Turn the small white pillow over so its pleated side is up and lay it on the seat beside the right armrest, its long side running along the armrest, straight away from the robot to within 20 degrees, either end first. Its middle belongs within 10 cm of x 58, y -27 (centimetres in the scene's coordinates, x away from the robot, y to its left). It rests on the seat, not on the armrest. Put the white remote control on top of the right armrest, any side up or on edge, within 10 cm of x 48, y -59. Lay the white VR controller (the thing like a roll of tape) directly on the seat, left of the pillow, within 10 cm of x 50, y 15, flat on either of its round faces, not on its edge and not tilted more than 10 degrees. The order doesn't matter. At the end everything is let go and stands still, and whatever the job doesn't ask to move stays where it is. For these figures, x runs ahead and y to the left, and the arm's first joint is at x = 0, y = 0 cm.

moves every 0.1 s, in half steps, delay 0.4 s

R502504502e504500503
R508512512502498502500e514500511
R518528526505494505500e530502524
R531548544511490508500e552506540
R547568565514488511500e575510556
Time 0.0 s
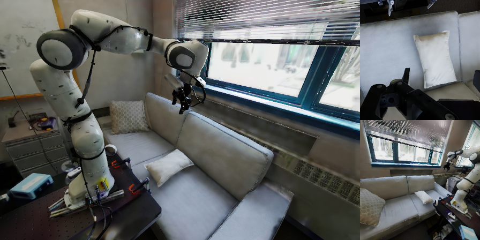C526 R498577434472595513455475585088e406505382

R563590578518486513500e599518571
R574612588524484514500e619530582
R583634594527484517500e637546586
R587656595531484518500e651562588
R588676597535486519500e662582584
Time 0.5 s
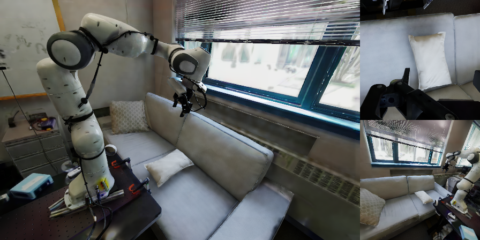C526 R499584439467593516452469582088e412506386

R587696595540488517500e667602577
R583714590544490518500e669624569
R574730584548496517500e667644556
R565740577550500515500e659662543
R555750567551506511500e647678528
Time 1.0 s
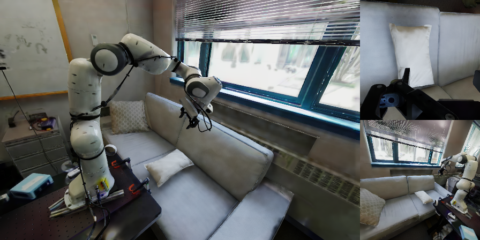C526 R510611456455585528450450571088e434514400

R544752559549512509500e631690515
R532750548548518506500e613698502
R519746540546522504500e595702491
R509736530542526502500e577702481
R500724522539530499500e558698474
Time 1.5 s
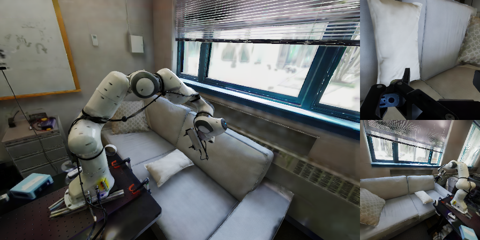C526 R518656468446568550456427552088e461539410

R491710517535532498500e538688468
R486690510529532497500e522674467
R484670507525530496500e510658467
R487646504519528495500e499638469
R491620504515526495500e495614473
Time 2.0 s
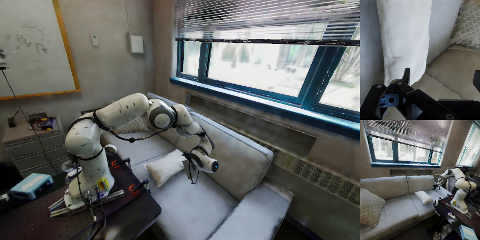C526 R515702472452550572467413537088e477572409

R497590506511522494500e492588478
R505560505509516494500e493560484
R515532507505512495500e496534491
R519514507503508494500
R521504508501506496500
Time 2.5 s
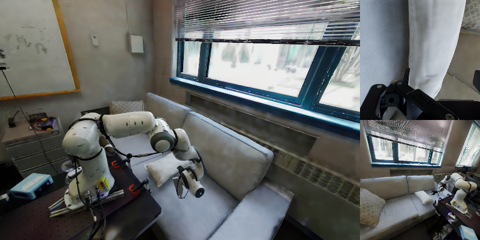C526 R507732471464539585473409531088e479597404

R519502507501504496500
R515502507501504496500
R511504504
R508504503
R506504501
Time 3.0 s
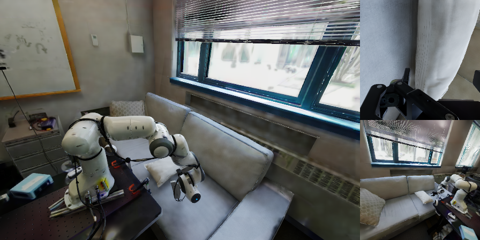C526 R507737472468538587473408530088e478604403

R504504501
hold
hold
hold
hold
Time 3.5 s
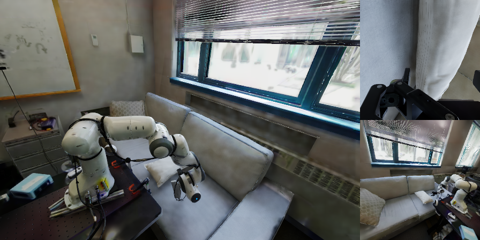C526 R508737472470538587473409530088e478604403

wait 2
R497502504500500500480
R497504508500500500480
R494518531500500500482
R490532555500500500493
R481548570
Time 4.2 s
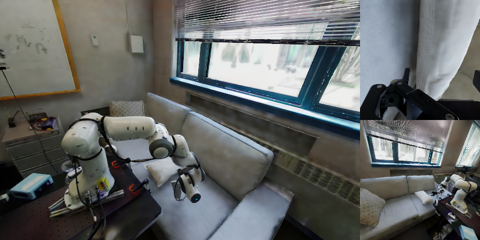C526 R508738472470538588472409530087e478605402

R474558579
R471554570496498501492
R473544558495498503492
R482528545495498503486
R487518536497500504492
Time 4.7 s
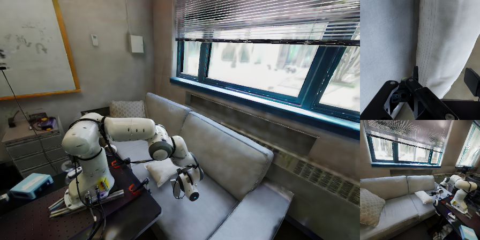C526 R507741479472537589472408529068e476608404

R491510527497500504482
R492508523495500503487
R491504517495500503478
R491502515495498503485
R492500513495498503478e493494525
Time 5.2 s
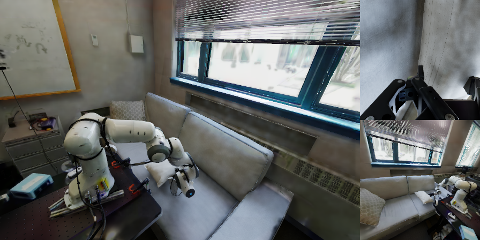C526 R502747489471537589471409529054e473615409

R490500512495498503485e493494525
R490500508495496503469
R489500504495496503469
R490500500495494503470
R490500500495494503490
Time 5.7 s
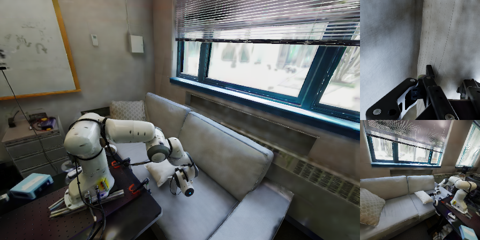C526 R502747491473536589472408529031e472616410

R490500500495494503490
R490500500495496503490
R490500498
R490502498
R491502496
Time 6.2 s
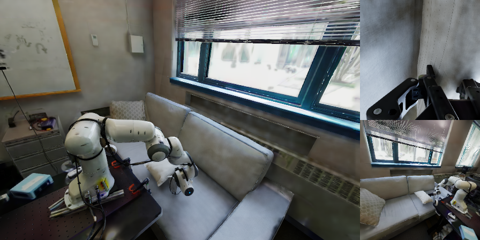C526 R502747492473537589472408529030e472616411

R491462494498498498490
R493422493497498495490
R496374491484498485490
R504340489474500473490
R504362489478500476490
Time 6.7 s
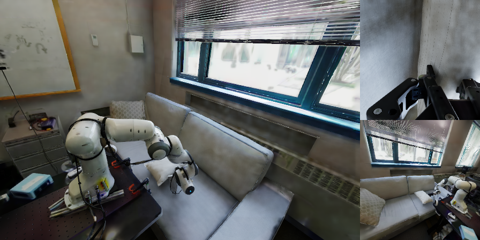C526 R502747493471538588473409530030e472613413

R495346481474500475473
R488340474472500473475
R487376473480500478477
R485406481490500486478
R486438489499500492479
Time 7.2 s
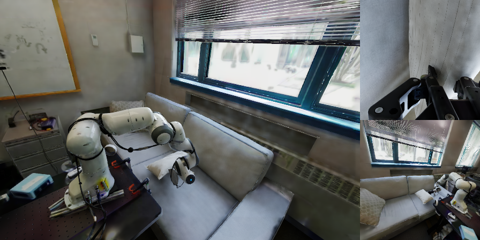C526 R503731493474549583466415539025e475592417

R491464492503500494479
R496476497505500495490
R504476503505500495490
R509474508505502497490
R511476508
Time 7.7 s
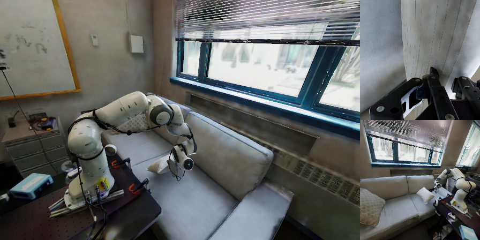C526 R502716490478561576458424549021e472569420

R507482507
R503492505
hold
R498504502
R498506502
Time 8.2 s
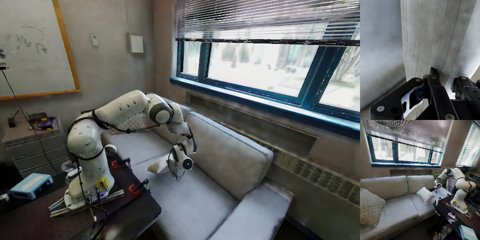C526 R502714490479560577457424548021e472567419

R500504502
R502504500
R502504500
R502504500
R502504500
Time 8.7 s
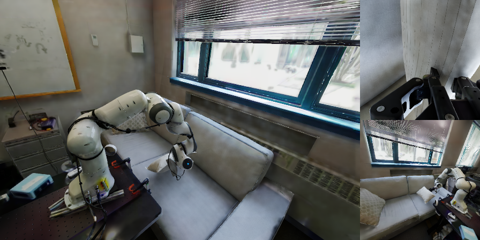C526 R502712490480560578457423548020e472566418

R502504500
R502504500
R504478499494498497490
R508452499489496494490
R513404494479494490490
R512362492472490489490
R509330483466490488490
R505316472462490487490
R495362471469492492490
R493368462469494492490
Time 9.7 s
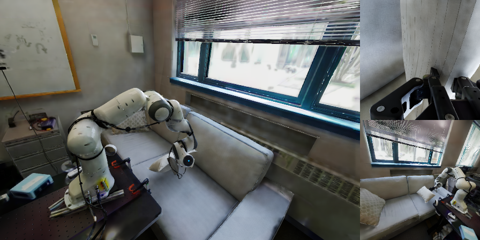C526 R505708490482564575454427551020e470561419

R496370455465496490490
R506360446460496487490
R511342447456498482490
R516334446453500477490
R516334442452502473490
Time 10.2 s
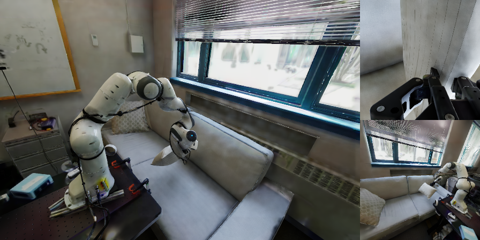C526 R509681489485577562445442560020e455537420

R517354438452504471490
R520374434453506469490
R523406431455506468490
R526430432455508466490
R530462434458506464490
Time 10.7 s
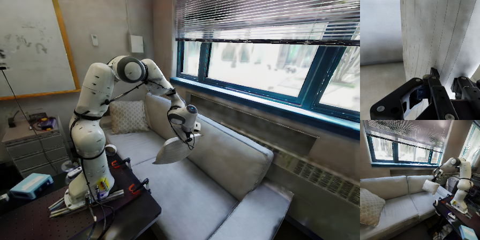C526 R515655480495593537437468571020e438521416

R532484437458506462490
R535514439460506460490
R537536442461504458490
R538556448465502459490
R540570456468500462490
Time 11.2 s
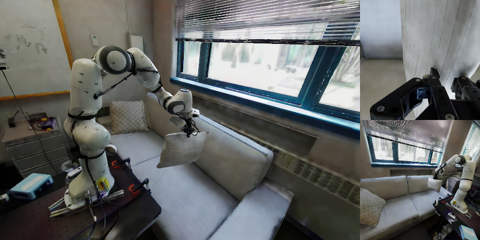C526 R520641468514599507436504577020e427514412

R541578465472500464490
R544582471473498467490
R545580474475498469490
R547578478475496469490
R550578481477494469490
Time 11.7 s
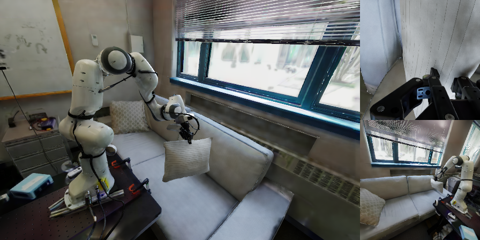C526 R524650456535592484442535574020e426517419

R555574486477494469490
R557574490477492469490
R556574492477490469490
R556574494479490470490
R554576493479490470490
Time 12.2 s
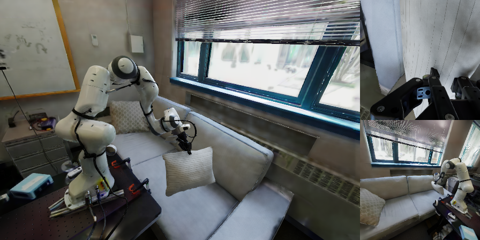C526 R525666450545585473447550569020e425528437

R554576495479490470490
R553574497481488470490
R553574499481488470490
R551576499481488470490
R549574501481488470490
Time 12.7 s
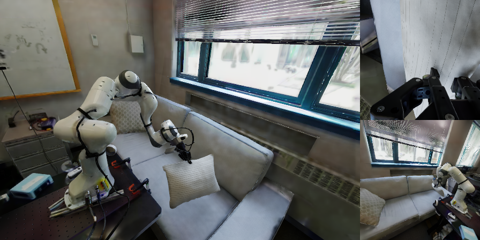C526 R527686445555575465453563562020e421552456

R546576502481486472490
R542578503483486472490
R538574505484486475490
R533554506487488479490
R531542510485490479490
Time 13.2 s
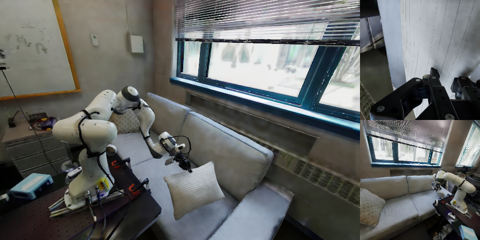C526 R530703441564565459460574554020e415579465

R530532512485492481490e490570488
R528522513485494481490e498552489
R524518514487496483490
R524512514486496485490
R522508512488496488490
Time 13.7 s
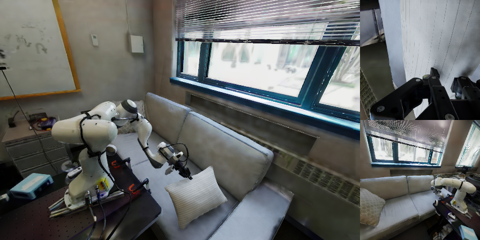C526 R532718439572556459464580547020e409600465

R519506509490496490490
R519508505492498490490
R517508505494498491490e523506496
R518508503495498493490e527500497
R518506503497498493490
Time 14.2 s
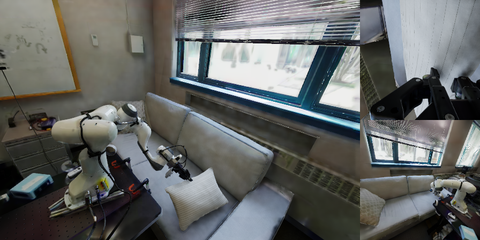C526 R533723440575551457467584543020e409606464

R518502503497500493490
R513498504497500493540
R511496506497500493540e526484501
R509496506497500493540e528480501
R511492506497500495540
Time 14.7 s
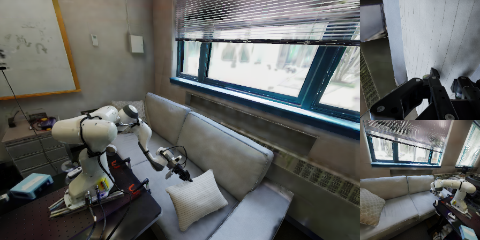C526 R533725441576549457468585541020e411608463

R511488508496502497540
R511488508498500498540
R505492507498500500531
R501496504500500500521
R496500501500500500512
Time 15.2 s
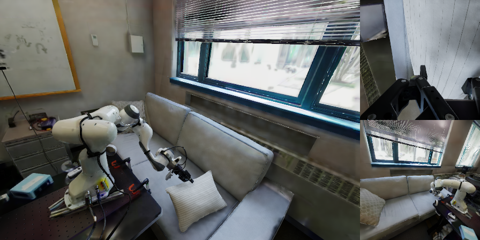C526 R534726440577548457469586541053e413607463

R494502499
R496504497
R496502497
R499502496
hold
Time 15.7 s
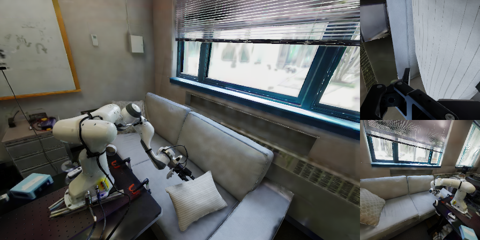C526 R535724442577547457470586540088e415605463

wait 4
R488490510
R478480522
R455452549
R434426572
R419394579497502506460
R408372573494506511460
R398360547488510522460
R392358525484512532461
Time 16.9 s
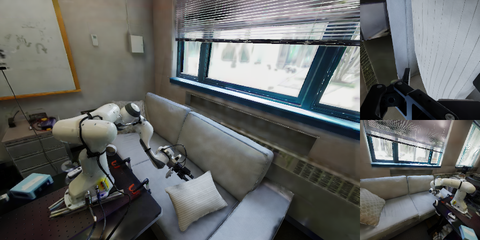C526 R534724444577547457470587540088e414604464

R398398504486512532471
R410438492490510531481
R424472484493508525491
R438492483495508519500
R451498487495506515500
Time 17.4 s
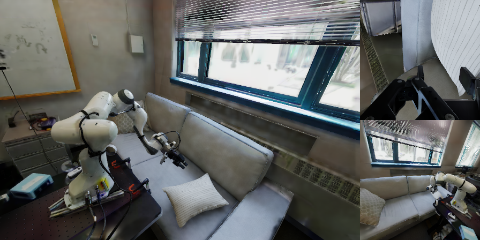C526 R520701458576546454468588535051e404580467

R461500493498506514500
R466498496498506512500
R468496496498506512500
R468494496498506512500
R472494497500506510500
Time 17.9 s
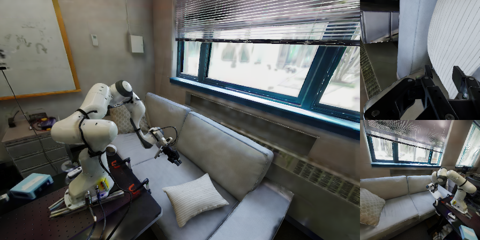C526 R509696457570551450460586532036e404565464

R478494498500506510500
R482494499501506508500
R486494499501506508500
R486496499501506506500
R488496500501506506500
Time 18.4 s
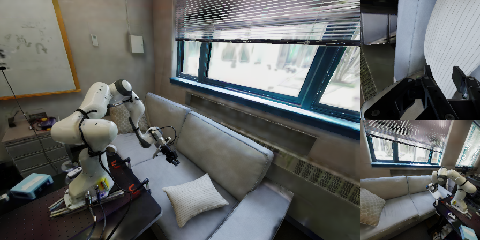C526 R505696456568552449458585531036e404564464

R490496500501504506500
R494496501
R496498499
hold
hold
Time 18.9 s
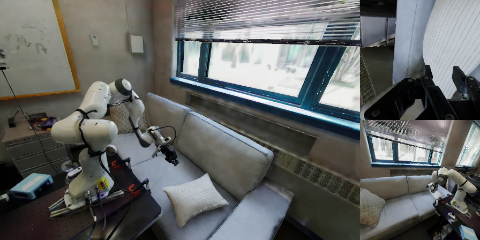C526 R504696456566554447457584532036e404562463

hold
R502504500
R502502500
R504502501
R504502501
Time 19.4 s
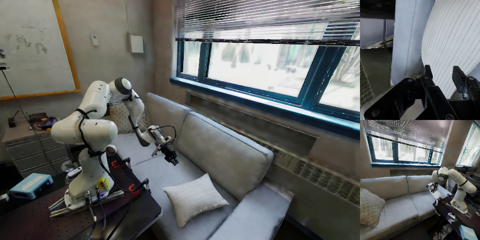C526 R503695456564555447456583533036e404561463

R504502503
R502502502
R501502504
R501502504
R493504507500500502500e500500500
R468506519497500508500e498492498
R431506534491502517500e499478492
R385500553485504528500e501460486
R337490570480504541500e500440478
R296470581478504553500e502426468
R261446585474502566500e501414460
R235418583472496576500e502408454
R314430554482496556500e504432464
R307412545481492560500e503434460
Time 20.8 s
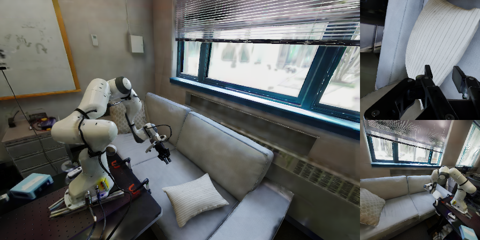C526 R484698464555560441443578527036e403556461

R291394532477488569500e502436458
R259370528476482579500e498434453
R260352524480478580500e493434450
R288352513483476570500e490440452
R338376499486478556500e491454460
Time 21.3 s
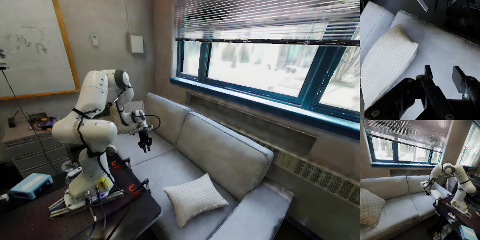C526 R439684478529569433415551515036e402542454

R400418490489484539500e496474475
R453466488492492521500e499492492
R488498488494498509500
R502514490493502503500
R504516491494504499500
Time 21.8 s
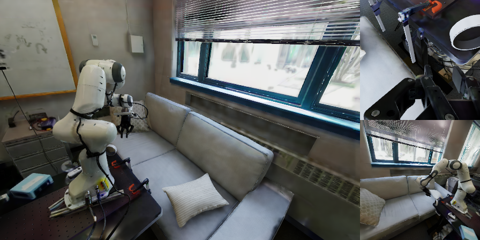C526 R396656483506569428400507497036e400530445

R499516492496504497500
R497518491
R497516493
R499514496
R500510498
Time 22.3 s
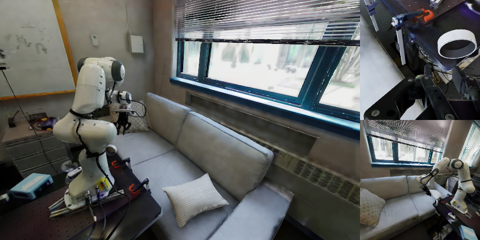C526 R393652483503568427400499494036e401528442

R500506502
R499502504
R499500506
R499500506
R501500506
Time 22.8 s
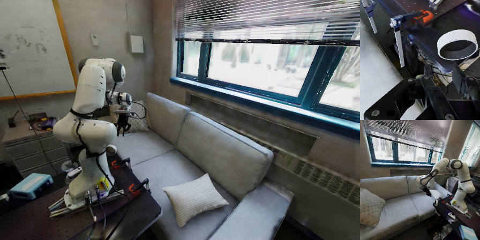C526 R393654481503567425400499495036e401529444

R501500504
R501500504
hold
hold
hold
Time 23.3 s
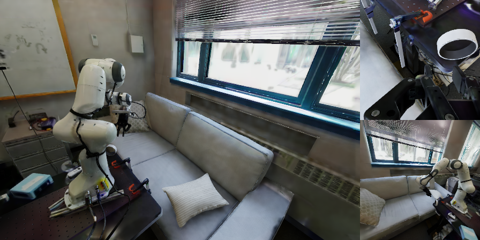C526 R393654482503567425400500496036e401529444

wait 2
R500500498
R499500496
R496512475
R492524454500498502500
R491536435498496500500
R491540423
R492542421500494500500
R496540420
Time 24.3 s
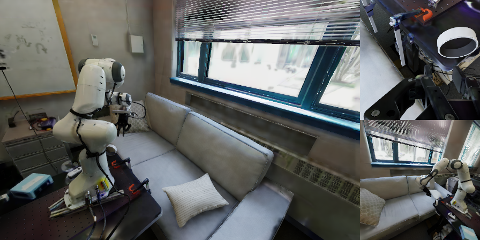C526 R392655482503567426400500496036e400529444

R499538425
R501536427
R503530438
R504524446
R503516458
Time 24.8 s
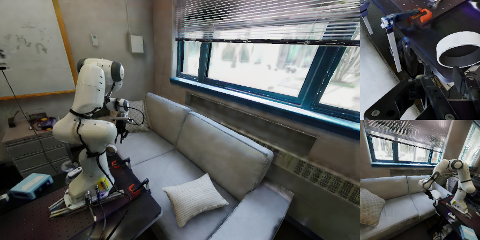C526 R391664471505566425400500494036e399529443

R504512466
R505506474
R504502478
R503498482502498498464
R504496487500498498464
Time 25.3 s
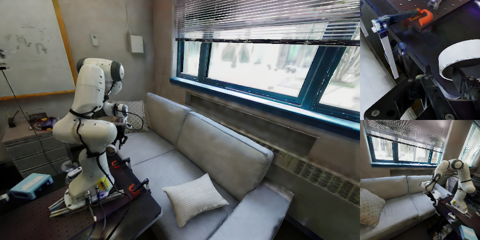C526 R391671462504566425400500494036e399528443

R504494489500498498467
R504494489500498498477
R504494489500498498487
R504496491500498500493
R504498491500498500493
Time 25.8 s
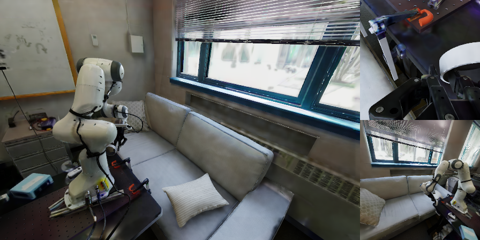C526 R391672460504567426400500494019e399528443

R503498494500498500493
R503498496
hold
hold
hold
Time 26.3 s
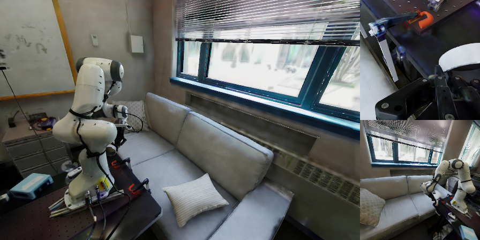C526 R391672459504566425400500494007e399528442

R504484503
R504468503
R504432513
R506398521
R507378540
